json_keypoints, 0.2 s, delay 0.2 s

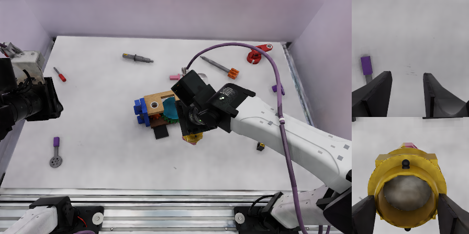R 256 -71 136, 42 11 -90, 26 -97 0, 50. L 277 325 216, 70 6 -71, 9 -100 0, 28. Camera -2 3 704, 46 -3 -89, 0 -100 3
{"right": {"points": [205.8, -85.0, 244.4, 246.7, -37.7, 136.2, 264.7, -105.1, 136.0]}, "left": {"points": [193.5, 317.6, 301.2, 279.5, 301.4, 215.6, 275.3, 349.1, 215.7]}}

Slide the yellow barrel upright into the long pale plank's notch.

{"right": {"points": [223.0, -40.4, 237.5, 276.4, -10.5, 133.3, 284.3, -37.7, 133.4]}, "left": {"points": [193.4, 317.6, 301.0, 279.5, 301.4, 215.6, 275.3, 349.0, 215.7]}}
